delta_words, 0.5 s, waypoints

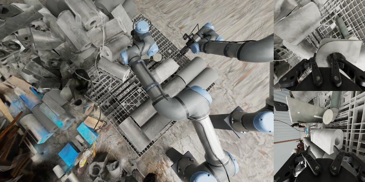R 354 1018 528, -65 55 -53, 43 84 34, 87. L -3 946 525, -13 99 2, 98 12 13, 49. Camera 1204, 1 97 22, 100 -1 0

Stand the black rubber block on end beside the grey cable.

R right 0 tipaway 0 open 1 L left 24 up 5 near 4 tipaway 2 tipright 5 open 16
